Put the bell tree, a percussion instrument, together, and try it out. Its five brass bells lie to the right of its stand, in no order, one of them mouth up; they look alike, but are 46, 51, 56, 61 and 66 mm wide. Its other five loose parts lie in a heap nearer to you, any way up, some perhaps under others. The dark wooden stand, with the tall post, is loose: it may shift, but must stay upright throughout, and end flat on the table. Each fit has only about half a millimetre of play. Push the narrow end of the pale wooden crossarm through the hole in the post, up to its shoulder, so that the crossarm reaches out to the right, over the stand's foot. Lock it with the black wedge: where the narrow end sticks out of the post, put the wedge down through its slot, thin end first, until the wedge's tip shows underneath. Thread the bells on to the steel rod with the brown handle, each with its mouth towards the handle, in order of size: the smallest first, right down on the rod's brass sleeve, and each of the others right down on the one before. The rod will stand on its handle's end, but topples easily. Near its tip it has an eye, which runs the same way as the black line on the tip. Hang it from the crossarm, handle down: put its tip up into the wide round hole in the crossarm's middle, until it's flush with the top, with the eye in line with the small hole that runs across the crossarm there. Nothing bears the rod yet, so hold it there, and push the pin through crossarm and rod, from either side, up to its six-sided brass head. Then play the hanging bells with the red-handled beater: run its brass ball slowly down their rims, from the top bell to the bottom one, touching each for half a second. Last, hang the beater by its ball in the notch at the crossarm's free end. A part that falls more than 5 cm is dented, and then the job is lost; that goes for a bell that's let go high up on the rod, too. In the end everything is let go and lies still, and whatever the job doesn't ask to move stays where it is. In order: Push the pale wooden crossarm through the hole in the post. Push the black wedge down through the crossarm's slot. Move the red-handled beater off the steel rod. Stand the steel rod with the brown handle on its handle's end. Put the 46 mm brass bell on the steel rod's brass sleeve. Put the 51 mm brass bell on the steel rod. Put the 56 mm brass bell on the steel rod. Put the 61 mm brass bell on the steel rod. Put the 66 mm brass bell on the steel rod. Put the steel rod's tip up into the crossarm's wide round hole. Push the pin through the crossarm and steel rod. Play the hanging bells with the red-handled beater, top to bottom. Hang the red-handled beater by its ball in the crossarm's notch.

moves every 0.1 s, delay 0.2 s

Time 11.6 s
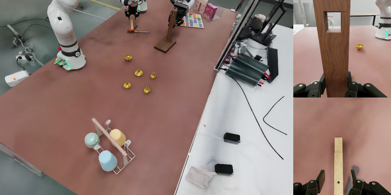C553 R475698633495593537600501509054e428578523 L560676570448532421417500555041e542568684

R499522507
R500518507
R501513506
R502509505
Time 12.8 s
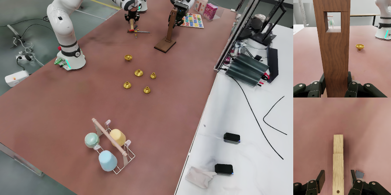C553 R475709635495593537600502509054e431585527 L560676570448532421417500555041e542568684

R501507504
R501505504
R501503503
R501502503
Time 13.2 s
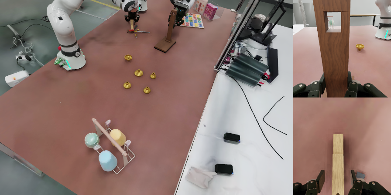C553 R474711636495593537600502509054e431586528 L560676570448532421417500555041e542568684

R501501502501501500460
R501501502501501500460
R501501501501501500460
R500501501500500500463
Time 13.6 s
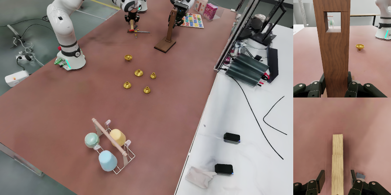C553 R475711636495593537600502509037e431586528 L560676570448532421417500555041e542568684

R500501500500500500477
R500501500500500500477
R500501500500500500477
hold
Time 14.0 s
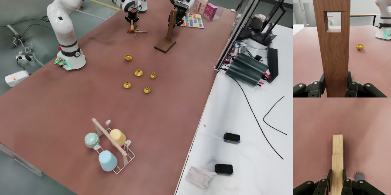C553 R475711636495593537600501509023e431586528 L560676570448532421417500555041e542567684

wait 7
R499496502
R499491503
R499473506
R499455507
R501438501499501499490
R501425492497501498490
R506432475494503493490
R511445461492504489490
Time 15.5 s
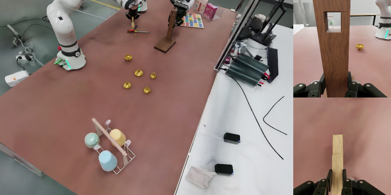C553 R477701640498592539600499508023e429583527 L560676570448532421417500555041e542567684

R513463453491505487490
R513474446490506486490
R515478445490507484490
R515477448491506484490
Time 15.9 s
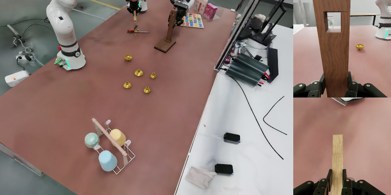C553 R484689634510594533599488504023e422574524 L560676570448532421417500555041e542567684

R515475448492507484490
R516473448492507484490
R515473449493507484490
R515472449493507484490
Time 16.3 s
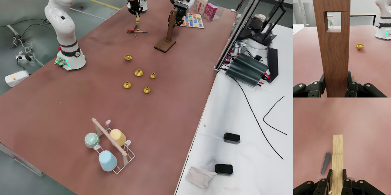C553 R492686622528593524596471499023e416569523 L560676570448532421417500555041e542567684

R515472448494507483490
R514473450494506485490
R514473450495506485490
R515473449495506484490
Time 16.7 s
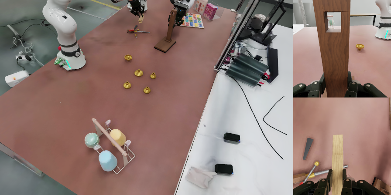C553 R500681611546587515589454496023e410565522 L560676570448532421417500555041e542567684

R514474450495507485490
R514474449495507484490
R515473448495507484490
R515473449494508484490
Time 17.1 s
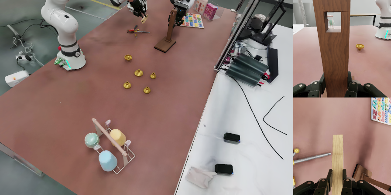C553 R507676601561579509579439494023e407562521 L560676570448532421417500555041e542567684

R516473448494508484490
R516472448495508483490
R515472450495507483490
R515472448496508483490
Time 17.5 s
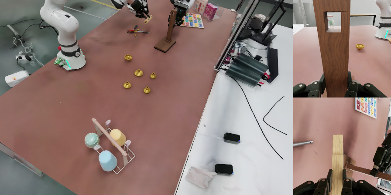C553 R515672590574567501567426494022e405561519 L560676570448532421417500555041e542567684

R516471448496508482490
R515471450496507483490
R515471450496507482490
R516470449496506482490
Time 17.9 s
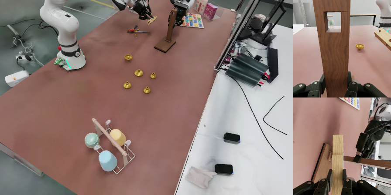C553 R523667579585553494552415494022e404560518 L560676570448532421417500555041e542567684

R514471451497506482490
R515471451497506482490
R515471450497506481490
R514472452497506482490
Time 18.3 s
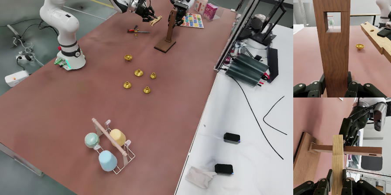C553 R530662567592536489536407495022e405560518 L560676570448532421417500555041e542567684

R515474453497505481490
R515476456497505482490
R514480459497505484490
R512484465497504487490
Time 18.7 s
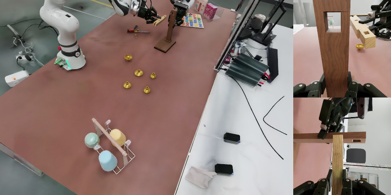C553 R537655556597518484518402497022e405560518 L560676570448532421417500555041e542567684

R513487474498504489490
R513488480498503490490
R513489485498503492490
R514489488499503493490
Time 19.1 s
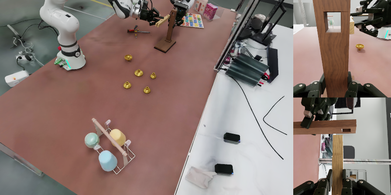C553 R540652550598507481507400499022e407561519 L560676570448532421417500555041e542567684

R512490489499502494490
R511491492499502496490
R509492494499502497490
R509492496500502497490
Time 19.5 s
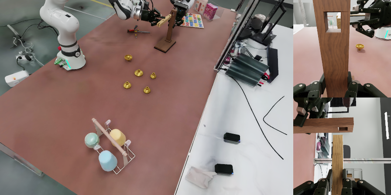C553 R543652550598503481503400499022e408563521 L560676570448532421417500555041e542567684

R509493497500502497490
R508494496500502498490
R506495494500503498490
R504495492500503499490
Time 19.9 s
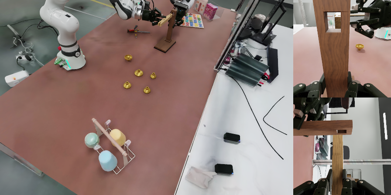C553 R545651552598502481502400499022e409564522 L560676570448532421417500555041e542567685

R503495490500503499490
R502495489500503499490
R501495489500503499490
R501495490
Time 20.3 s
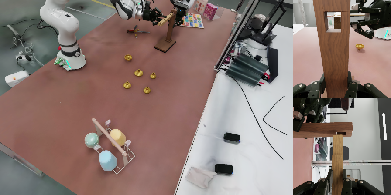C553 R545651552598502481502400499022e409564522 L560676570448532421417500555041e542567685

R500496493
R499497496
R498497498
R497498499
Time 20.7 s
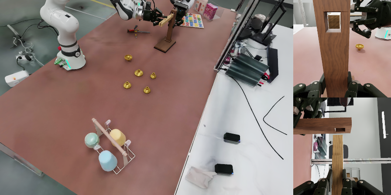C553 R546650550598501480500400499022e410564522 L560676570448532421417500555041e542567685

R497498499
R498498498
R498498498
R498498498
R498498498
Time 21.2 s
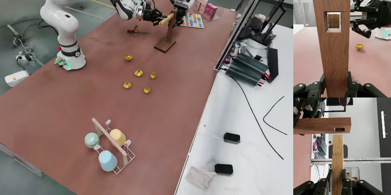C553 R546650550598500479500400499022e410564522 L560676570448532421417500555041e542567685

R498499499
R498500499
R498501499
R498502499
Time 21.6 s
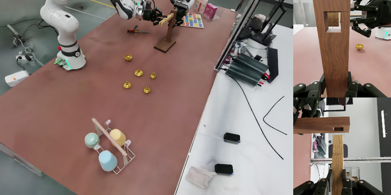C553 R546649550598500479500400499022e410564522 L560676570447532421417500555041e542567685

R498502499
R499501501500499500490
R501500504500498500490
R503499505
R504499507
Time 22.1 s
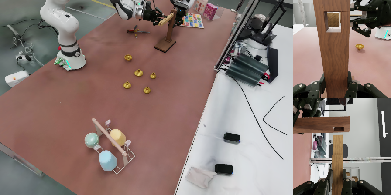C553 R546650550598501479501400500022e410564522 L560676570447532421417500555041e542567685

R505499508
R506499508
R507499508
R508498508
R508499507
R507499507
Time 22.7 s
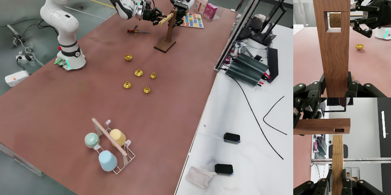C553 R546650551598501479501400499022e409564522 L560676570447532421417500555041e542567685

R507500506
R507500506
R507500506
R507501505
R506502504
R505504503
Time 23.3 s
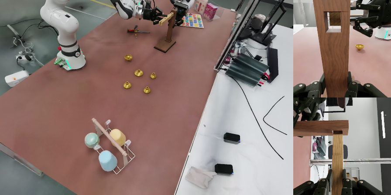C553 R546649552598500480500400499022e410564522 L559676570447532421417500555041e542567685

R504504502
R503504502
R502503502
R501502502
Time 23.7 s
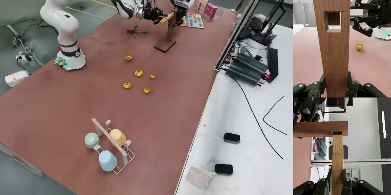C553 R547649552598501480501400499022e410564522 L559676570447532421417500555041e542567685

hold
hold
R500498501
R500498500
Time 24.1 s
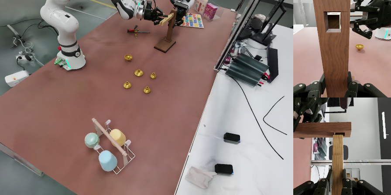C553 R548650553598501480501400500022e410565522 L559676570447532421417500555041e542567685

hold
hold
hold
hold
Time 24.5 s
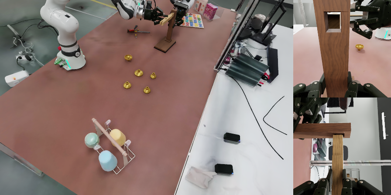C553 R548650553598501481501400500022e410565522 L560676570447532421417500555041e542567685

hold
R498499499
R498499499
R498499499
R498499499
R498499499
R498499499
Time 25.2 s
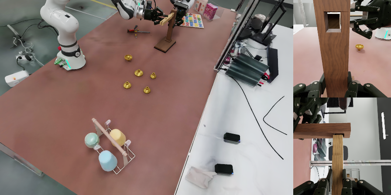C553 R548650553598501481501400500022e411565522 L560676570447532421417500555041e542567685

R498499499
R498499500
R499499500
R499499501
R500499501
R500499502
R501499503
R501499504
R502499504
R502499505
R503499505
R504499506
R504499506
R504499506
R504499505
R504499505
R504500505
R504501504
R503502504
